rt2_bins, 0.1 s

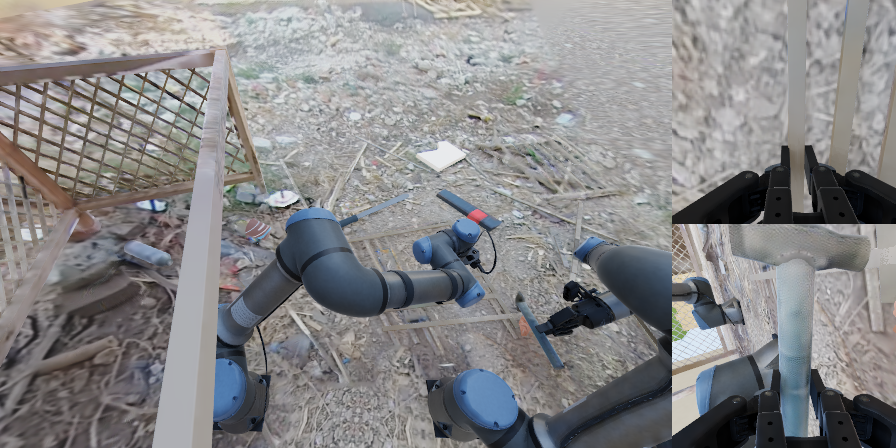R 187 -577 108, -24 89 -40, -10 -43 -90, 26. L 399 -342 15, 0 -1 -100, -98 -21 0, 14. Camera -102 22 920, 65 3 -76, 3 -100 -1

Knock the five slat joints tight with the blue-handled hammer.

0 129 121 140 116 126 130 255 128 128 128 128 128 128 255
